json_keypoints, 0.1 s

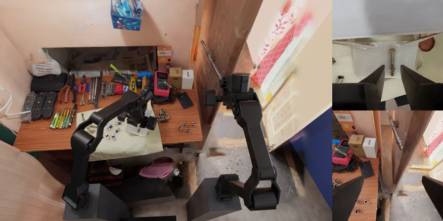R 349 -312 281, 76 -2 -66, 0 -100 2, 86. L 334 64 41, 0 0 -100, -35 -94 0, 23. Camera -141 -42 962, 52 -3 -85, -5 -100 1
{"right": {"points": [258.1, -309.9, 359.3, 348.7, -258.8, 279.4, 348.8, -364.7, 281.9]}, "left": {"points": [334.6, 64.0, 161.2, 326.6, 43.5, 41.3, 341.7, 83.6, 41.1]}}

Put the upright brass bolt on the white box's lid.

{"right": {"points": [258.1, -309.9, 359.1, 348.7, -258.8, 279.2, 348.7, -364.7, 281.8]}, "left": {"points": [333.9, 63.9, 169.9, 326.1, 43.4, 50.0, 342.4, 83.7, 49.9]}}
